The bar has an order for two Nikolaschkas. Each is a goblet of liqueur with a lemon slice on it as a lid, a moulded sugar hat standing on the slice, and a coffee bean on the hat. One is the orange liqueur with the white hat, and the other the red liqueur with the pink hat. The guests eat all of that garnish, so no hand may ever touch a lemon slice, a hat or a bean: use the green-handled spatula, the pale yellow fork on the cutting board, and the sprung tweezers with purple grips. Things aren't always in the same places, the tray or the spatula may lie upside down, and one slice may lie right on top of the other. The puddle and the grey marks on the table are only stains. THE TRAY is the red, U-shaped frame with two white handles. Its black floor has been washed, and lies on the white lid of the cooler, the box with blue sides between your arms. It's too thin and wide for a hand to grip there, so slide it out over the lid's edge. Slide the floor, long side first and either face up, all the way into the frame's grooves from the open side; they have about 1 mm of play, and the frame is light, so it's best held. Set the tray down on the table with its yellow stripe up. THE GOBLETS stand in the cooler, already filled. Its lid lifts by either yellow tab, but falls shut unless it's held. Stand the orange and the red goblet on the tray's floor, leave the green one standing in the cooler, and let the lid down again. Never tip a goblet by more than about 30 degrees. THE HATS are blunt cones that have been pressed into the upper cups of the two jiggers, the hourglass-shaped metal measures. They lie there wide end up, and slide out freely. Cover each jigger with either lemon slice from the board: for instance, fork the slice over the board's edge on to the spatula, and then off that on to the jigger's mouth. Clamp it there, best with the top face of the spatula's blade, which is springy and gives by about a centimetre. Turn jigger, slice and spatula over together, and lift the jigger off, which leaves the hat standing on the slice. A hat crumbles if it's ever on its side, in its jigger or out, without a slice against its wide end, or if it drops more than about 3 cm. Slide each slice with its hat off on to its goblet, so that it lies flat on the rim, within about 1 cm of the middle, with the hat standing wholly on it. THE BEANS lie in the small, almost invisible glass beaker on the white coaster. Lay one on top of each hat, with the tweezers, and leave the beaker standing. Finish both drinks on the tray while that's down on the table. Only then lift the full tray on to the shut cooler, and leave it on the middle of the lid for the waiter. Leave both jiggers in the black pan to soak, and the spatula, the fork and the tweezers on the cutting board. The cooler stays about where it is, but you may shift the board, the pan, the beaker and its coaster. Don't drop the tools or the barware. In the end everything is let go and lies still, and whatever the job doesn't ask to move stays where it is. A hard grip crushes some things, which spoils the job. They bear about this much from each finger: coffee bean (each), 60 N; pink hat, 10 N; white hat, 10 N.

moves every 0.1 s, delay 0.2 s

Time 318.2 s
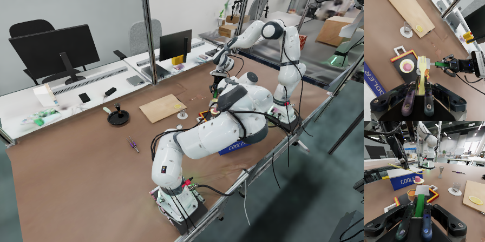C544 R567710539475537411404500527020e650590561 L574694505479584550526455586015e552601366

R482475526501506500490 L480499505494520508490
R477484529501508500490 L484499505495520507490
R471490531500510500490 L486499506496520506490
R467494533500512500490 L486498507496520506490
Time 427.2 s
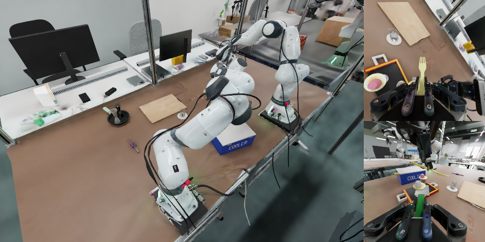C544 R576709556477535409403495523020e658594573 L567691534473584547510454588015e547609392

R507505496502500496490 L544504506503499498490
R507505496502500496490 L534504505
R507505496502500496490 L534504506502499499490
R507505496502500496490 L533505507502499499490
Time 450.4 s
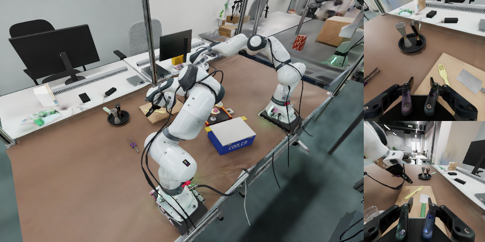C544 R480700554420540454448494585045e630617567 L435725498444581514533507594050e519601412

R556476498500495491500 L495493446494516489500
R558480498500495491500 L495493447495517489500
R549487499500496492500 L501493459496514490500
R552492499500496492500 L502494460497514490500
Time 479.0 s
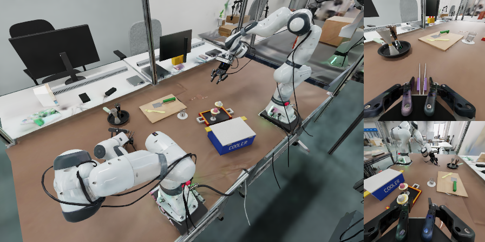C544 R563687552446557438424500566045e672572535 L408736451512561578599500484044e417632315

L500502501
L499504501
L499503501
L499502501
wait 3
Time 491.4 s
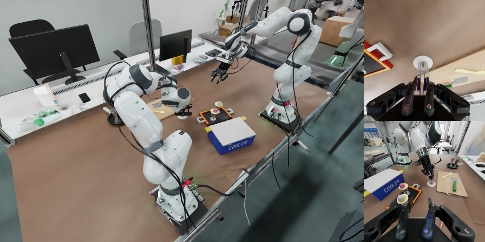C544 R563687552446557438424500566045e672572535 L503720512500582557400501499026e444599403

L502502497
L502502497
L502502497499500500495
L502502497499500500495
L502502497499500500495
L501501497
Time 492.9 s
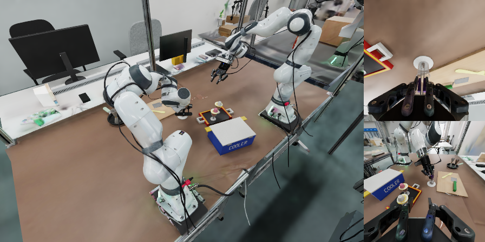C544 R563687552446557438424500566045e672572535 L503720512500583556400501499022e444599403

L500501497
L500497497
L500493497
L500488498
L499483499
L497477500
L494473502
L491475502
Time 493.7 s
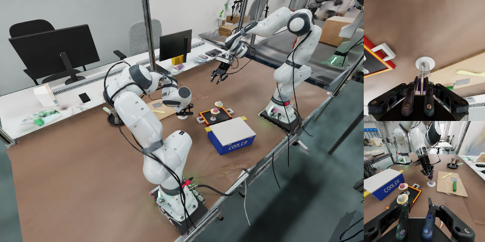C544 R563687552446557438424500566045e672572535 L505719511501584555400503498022e444599403

L489479501502501503500
L489482500502501503500
L490484499502501503500
L490484499502501503500
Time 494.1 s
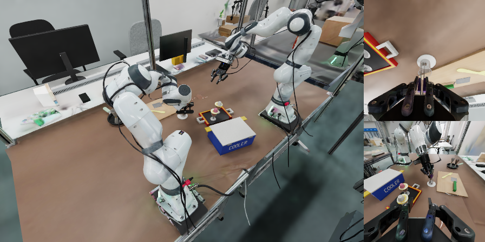C544 R563687552446557438424500566045e672572535 L505717512502584554400503498022e444599402

L490484500502501503500
L490483500502501503500
L490483500502501503500
L490483500502501503500
L490484500502501503500
L490484500502502503500
L490484501502502503500
L490484501502501503500
L490484501502501503500
L490483501502501503500
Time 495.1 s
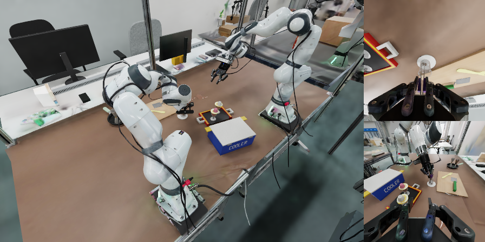C544 R563687552446557438424500566045e672572535 L506717511502584554400503498022e444599402

L490483501502501503500
L490483501502501503500
L490483501503501503500
L490483501503501503500
L490483501503501503500
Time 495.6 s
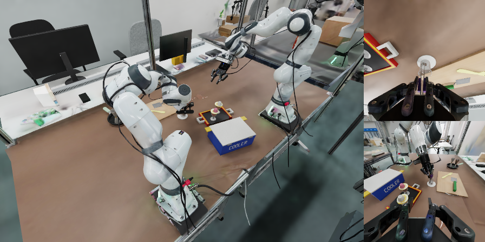C544 R563687552446557438424500566045e672572535 L505717511502584554400504498022e444598402

L490483501503501503500
L490483501503501503500
L490483501503501503500
L490484501503501503500
L492487501502501503500
L494491501501501503500
L497494501
L498496501
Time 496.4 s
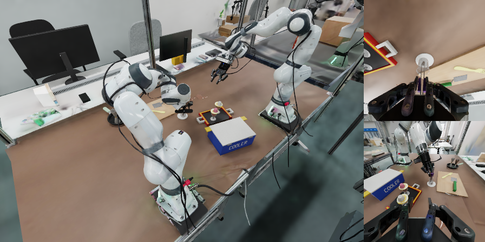C544 R563687552446557438424500566045e672572535 L503714511501583555400502499022e445596400

L499497502
L499497502
L499497502
L498492504
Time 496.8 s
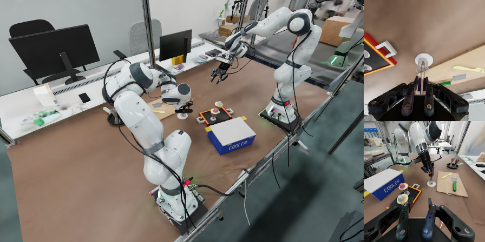C544 R563687552446557438424500566045e672572535 L503714511500583555400501499022e446595400

L498486505
L497481507
L496477508
L496476508
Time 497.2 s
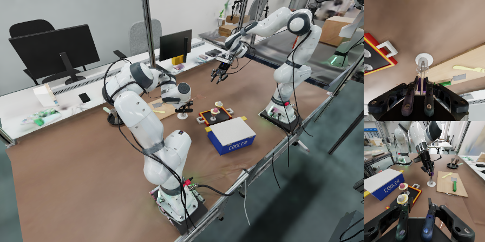C544 R563687552446557438424500566045e672572535 L504712511501584555400502499022e447594399

L496476508
L496470506
L496464505
L499457502
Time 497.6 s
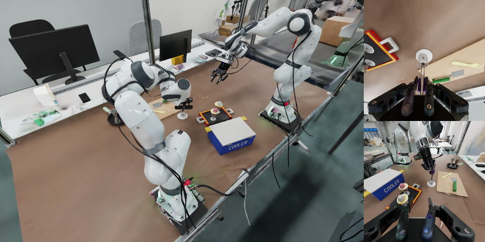C544 R563687552446557438424500566045e672572535 L503705513501584555400502499022e448590396

L500453500
L510455497
L519458495
L527467494502500502500e531477484
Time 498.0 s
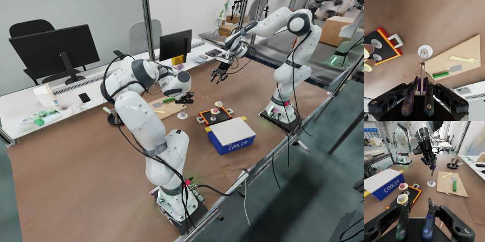C544 R563687552446557438424500566045e672572535 L505693513502584555400503499022e451585391

L530474494502499502500e532480489
L533480495503499502500
L536482496503498502500
L529486500503497501500
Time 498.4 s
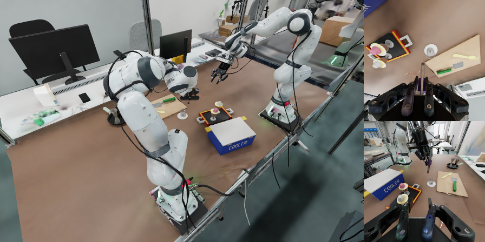C544 R563687552446557438424500566045e672572535 L516686509503583555400502502022e458580387

L532487500503496500500
L535488501503496500500
L528489503502496500500
L530489503502496500500
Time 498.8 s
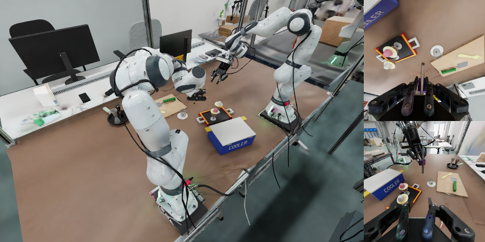C544 R563687552446557438424500566045e672572535 L526684506503583556400502502022e464578387

L532489504503496500500
L538488504504496500500
L543487505504496500500
L534486509504496500500
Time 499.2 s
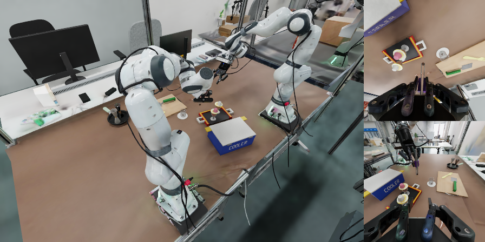C544 R563687552446557438424500566045e672572535 L537685502503583555400502502022e468577388

L535485511505496500500
L536485511505496500500
L530486512505496500500
L531486511505496500500
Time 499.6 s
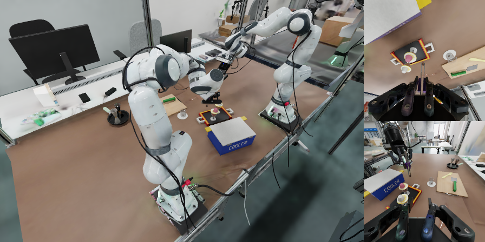C544 R563687552446557438424500566045e672572535 L549685499503583555400502502022e473577390

L528486512505496499500
L526486513505496499500
L523487513504497499500
L516488515504497499500
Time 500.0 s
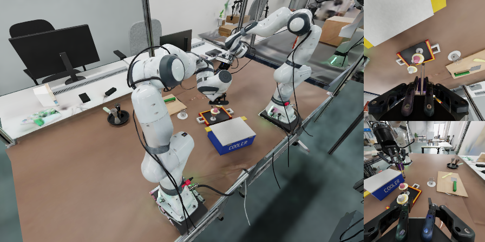C544 R563687552446557438424500566045e672572535 L558685497502583556400501501022e477577392

L512493515504497499500
L508497516503497498500
L508500516503497498500
L508500516503497498500
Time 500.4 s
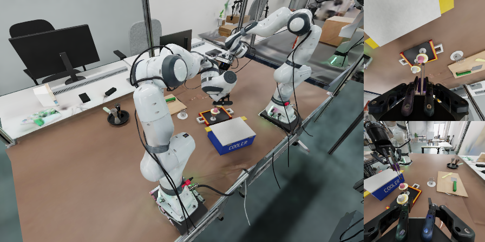C544 R563687552446557438424500566045e672572535 L561685496501582557400501501022e479578393

L510501516503498498500
L511501515503498498500
L511502515503498498500
L510501515503498498500
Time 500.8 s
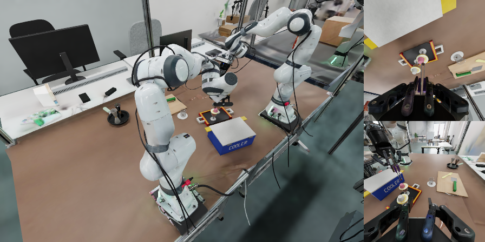C544 R563687552446557438424500566045e672572535 L562686496500582557400500500022e480578394

L509499516502498497500
L508498516502498497500
L508497517502498497500
L508497516502499497500
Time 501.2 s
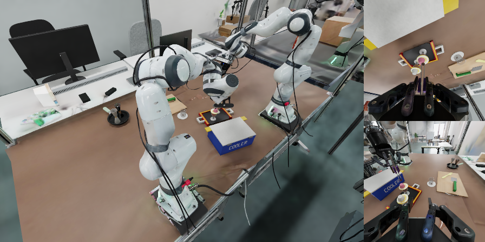C544 R563687552446557438424500566045e672572535 L562687496499581558400499500022e481578395

L508497516502499497500
L508498516501499497500
L508498515501499497500
L508498515501499497500
L508498515501499497500
L508498515501499497500
L508498515501499497500
L508499513501499497500
L507502508500499497500
L505503503
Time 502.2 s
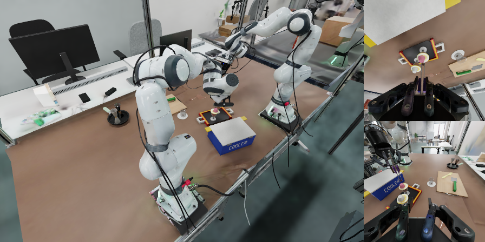C544 R563687552446557438424500566045e672572535 L563686499500580560400500499022e480579396

L503503501
hold
hold
hold
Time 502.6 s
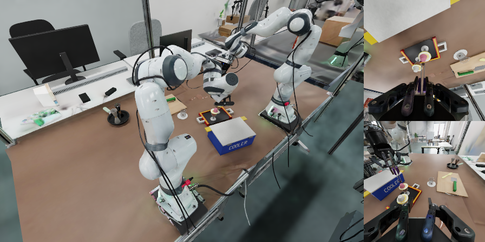C544 R563687552446557438424500566045e672572535 L564687500501581559400502499022e479581399

hold
hold
hold
hold
hold
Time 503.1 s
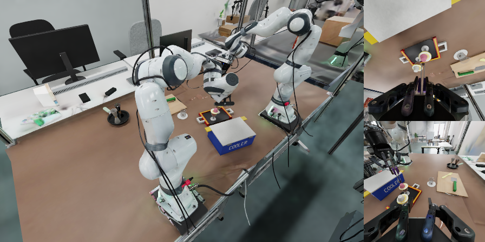C544 R563687552446557438424500566045e672572535 L564687500501581559400502499022e479581399

L500503499
L500506497
L500506497
L500508496
L499509495
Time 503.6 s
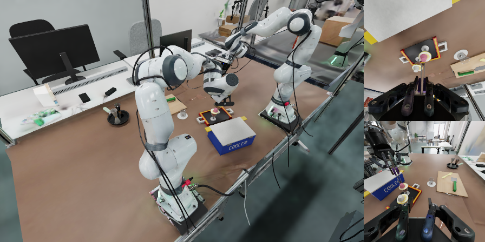C544 R563687552446557438424500566045e672572535 L564687500501580560400502499022e479581399

L499508495
L498508495
L498508495
L498509495
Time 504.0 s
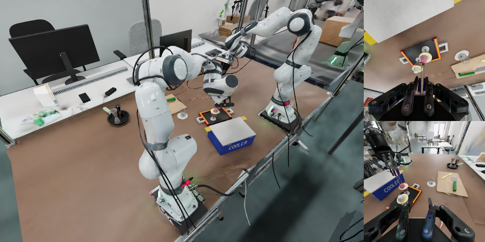C544 R563687552446557438424500566045e672572535 L565689500501580560400502499022e479582400

L498509495
L499507495
L499505495
L498504496
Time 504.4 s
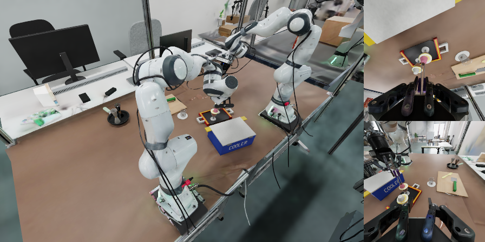C544 R563687552446557438424500566045e672572535 L564691500501580560400502499022e479582401

L498502496
L498502496
L498502496
L498502496
L498502496
L498502496
L498502496
L498502496
L498502496
L498502496
L498502496500499501504
L498502496
L498502496
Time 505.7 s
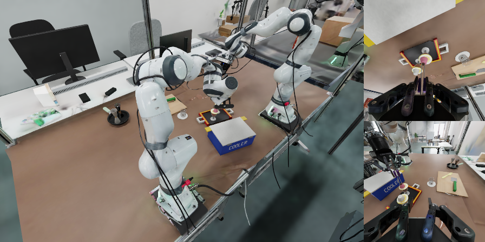C544 R563687552446557438424500566045e672572535 L564691500501580560400502499022e479583402

L498501497
L496501498
L496500499
L496500499
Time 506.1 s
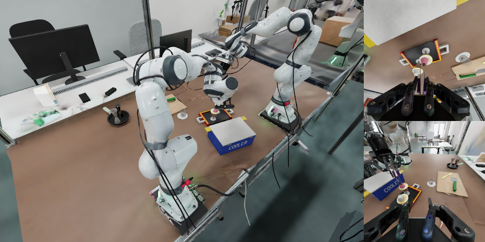C544 R563687552446557438424500566045e672572535 L565692499501580559400503498026e479583402

L496500499
L496500499
L496500499
L496500499
L497500499
L498499499
L498499500
L498495500
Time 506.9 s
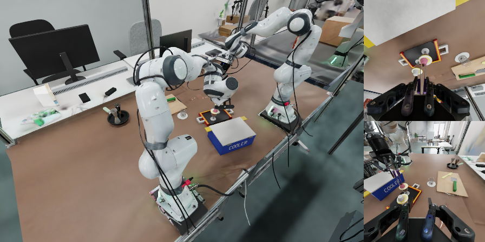C544 R563687552446557438424500566045e672572535 L564692499500580559400502498026e479583401

L498492500
L497488500
L498485501
L493474502
L489464503
L475467507
L463475510502503501500
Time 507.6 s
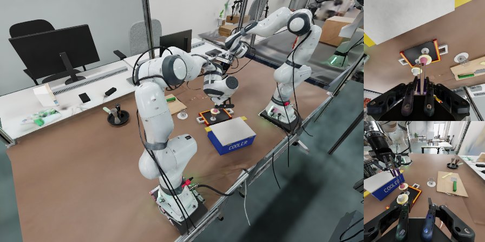C544 R563687552446557438424500566045e672572535 L563689499500581559400503496026e478581399

L463485509502503500500
L460491508501504500500
L460491509501504500500
L467489509502504500500
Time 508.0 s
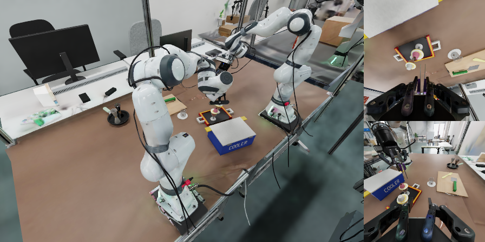C544 R563687552446557438424500566045e672572535 L551685502499580560400502495026e476578393

L465488511503504500500
L464487513503505500500
L472486512503505501500
L469486513504505501500e503493485
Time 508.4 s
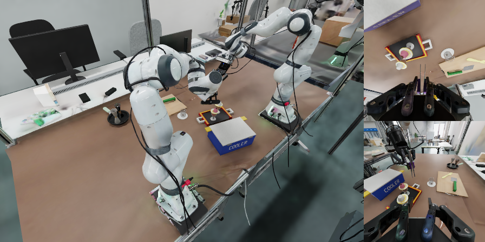C544 R563687552446557438424500566045e672572535 L539686504499581559400502495026e472577390

L468487513504505500500e502493486
L463490515504505500500
L458493516504505501500
L463494515504505501500
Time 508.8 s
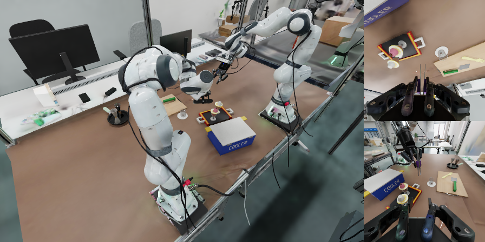C544 R563687552446557438424500566045e672572535 L528686506500580560400503496026e470576387

L466500515504505500500
L467505515504505500500
L474506514504504499500
L479511515503504497500
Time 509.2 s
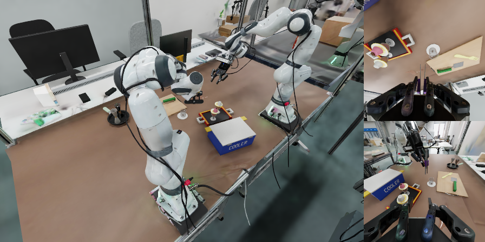C544 R563687552446557438424500566045e672572535 L514689509498579561400499498026e467577387

L486513515502504495500
L491513517502504494500
L495511518502504494500
L501510518502504494500
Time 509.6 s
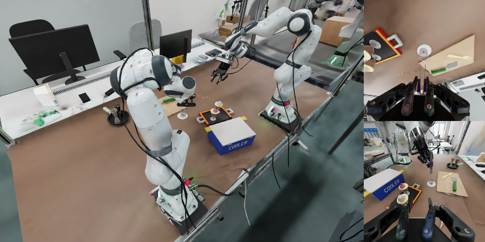C544 R563687552446557438424500566045e672572535 L504695509496578562400497498026e463579388

L505508517502503494500
L508506516502503495500
L509505515502502496500
L508504515502502497500
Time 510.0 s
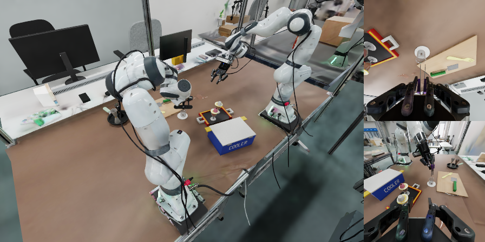C544 R563687552446557438424500566045e672572535 L502699510499578562400499500026e458582391

L507504515503501497500
L506504515503501497500
L505503515502501497500
L506500515502502497500
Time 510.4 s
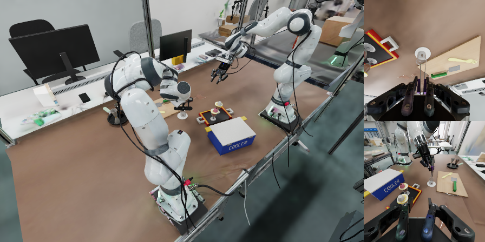C544 R563687552446557438424500566045e672572535 L502702510499578563400499500026e455584393

L506498515502502497500
L506496515502502497500
L506496514502502497500
L506496514502502498500
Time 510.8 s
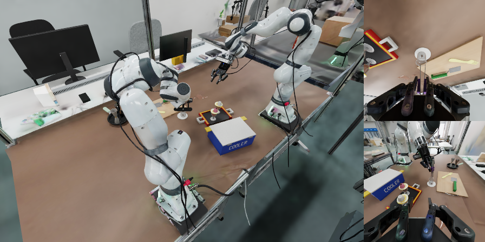C544 R563687552446557438424500566045e672572535 L502703510500578563400500500026e454585394

L506496514502502498500
L506496513502502498500
L506496513502502498500
L506496513502502498500
L506496513502501498500
L506496513502501497500
L505497512501501497500
L504498510
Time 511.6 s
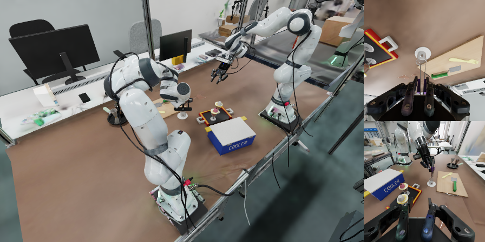C544 R563687552446557438424500566045e672572535 L502703511500577563400500500026e454586394

L504498509
L505498508
L505497508
L505497508
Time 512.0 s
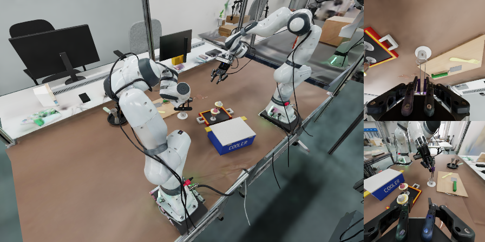C544 R563687552446557438424500566045e672572535 L502703512501577563400501500026e453586394

L504497508
L504497508
L504497508
L504497508
L504497508
L504498507
L504499504
L503500502
L502500500
hold
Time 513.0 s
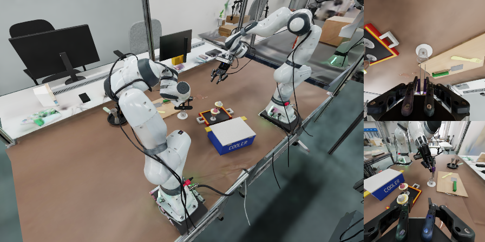C544 R563687552446557438424500566045e672572535 L503702514502577564400502500026e453587395

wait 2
L501506499497502501500
L501512499494501501500
L501518499494501501500
L501521500495501500500
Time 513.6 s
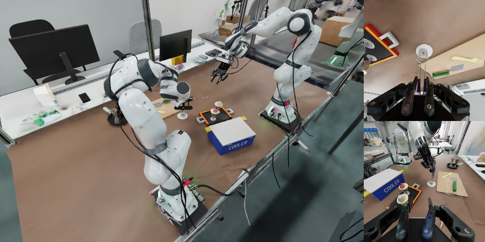C544 R563687552446557438424500566045e672572535 L503703513501578562400502500026e453588396

L501523499497500499500
L501524500
L500524501
L500523502
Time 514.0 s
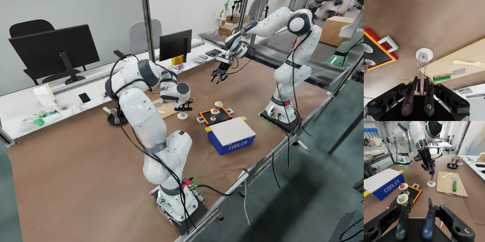C544 R563687552446557438424500566045e672572535 L504710513502581559400502501026e451591399

L500516502
L500513503
L499510503
L499508503
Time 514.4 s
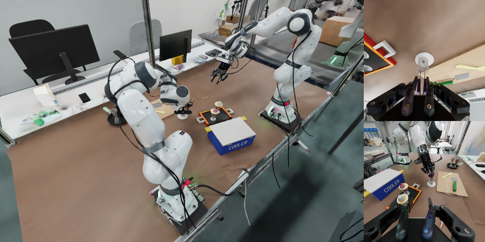C544 R563687552446557438424500566045e672572535 L504716512503581558400502503026e448595402

L499507502
L499507502
L499507502
L499508502
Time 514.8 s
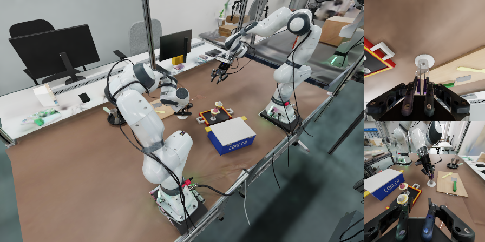C544 R563687552446557438424500566045e672572535 L504719512503581558400502503026e447597404

L499505502
L499502502
L499501502
hold
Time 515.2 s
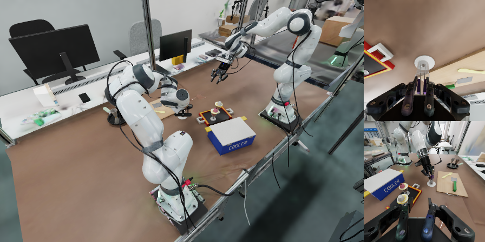C544 R563687552446557438424500566045e672572535 L504721513503581558400502503026e447599405

hold
hold
hold
hold
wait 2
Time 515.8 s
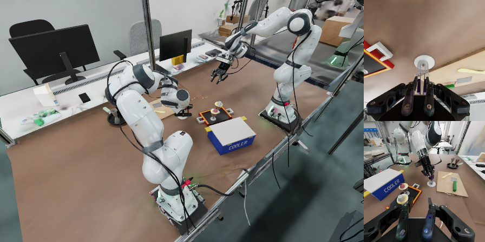C544 R563687552446557438424500566045e672572535 L504721513502581559400502501026e447599405

hold
hold
hold
L499500500
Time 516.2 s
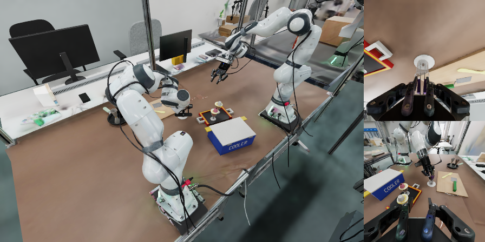C544 R563687552446557438424500565045e672572535 L503721514502580559400502500026e447599405

L498500502
L498500502
L498500502
L498500502
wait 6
L499498499
L499496500
L499496501
L499496503
